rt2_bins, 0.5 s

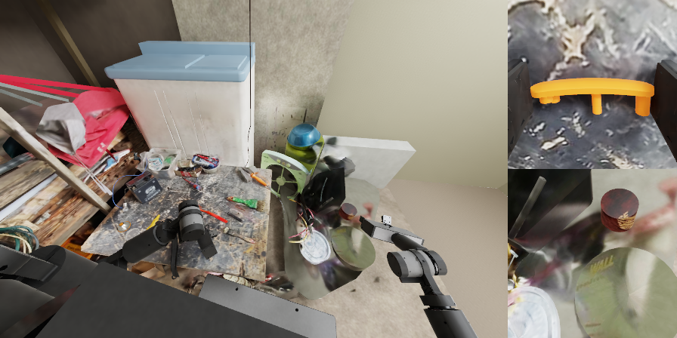R 628 -392 73, 75 1 -66, -3 -100 -4, 86. L 359 279 17, 1 0 -100, -66 -75 -1, 52. Base. Head 16 44. Camera 147 21 745, 69 19 -70, 27 -96 0

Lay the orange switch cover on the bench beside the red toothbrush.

0 128 128 128 128 128 128 0 128 130 137 129 128 128 131 128 128 128 128 128
